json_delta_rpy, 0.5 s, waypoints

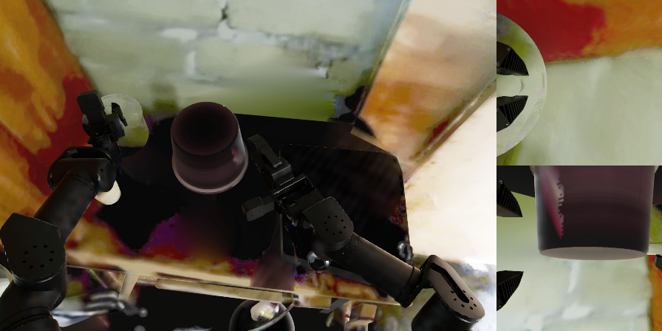R 663 32 184, 82 54 -19, 16 10 98, 60. L 783 464 163, 85 31 -43, 34 -94 0, 23. Camera 155 21 995, 48 2 -88, 5 -100 0

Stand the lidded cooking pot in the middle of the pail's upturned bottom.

{"right": {"position": {"x": 0.1, "y": -0.1, "z": -0.1}, "rotation": {"roll": 0.0, "pitch": 0.0, "yaw": -0.1}, "grip": 0.62}, "left": {"position": {"x": -7.4, "y": -47.3, "z": 189.8}, "rotation": {"roll": 0.4, "pitch": -1.2, "yaw": -10.6}, "grip": 0.00}}
